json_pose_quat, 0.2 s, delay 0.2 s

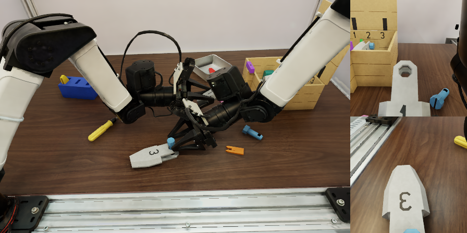R 157 20 42, -22 88 -42, 97 25 0, 35. L 280 -73 91, 0 -100 -2, -100 0 0, 43. Camera -215 10 454, 75 1 -66, -1 -100 -3
{"right": {"position": [0.157, 0.020, 0.042], "rotation": [0.424, -0.516, -0.667, -0.331], "gripper": 0.035}, "left": {"position": [0.280, -0.073, 0.091], "rotation": [0.496, 0.504, -0.503, 0.496], "gripper": 0.043}}

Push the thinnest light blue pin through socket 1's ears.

{"right": {"position": [0.158, 0.024, 0.048], "rotation": [0.433, -0.513, -0.663, -0.330]}, "left": {"gripper": 0.000}}
